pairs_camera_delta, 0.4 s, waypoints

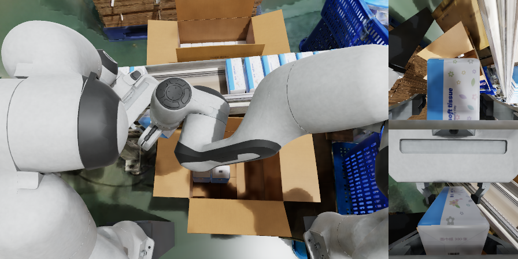R -94 -19 780, -19 19 96, 58 -77 27, 48. L -138 -37 823, 68 64 36, 58 -77 27, 78. Camera 906, -3 -35 -94

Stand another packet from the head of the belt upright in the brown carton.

R: position x=+6 y=+7 z=+3 rotation rx=-0.4 ry=+0.4 rz=-1.6 grip=-3 | L: position x=-28 y=-24 z=-11 rotation rx=+0.2 ry=-0.2 rz=+0.5 grip=-1
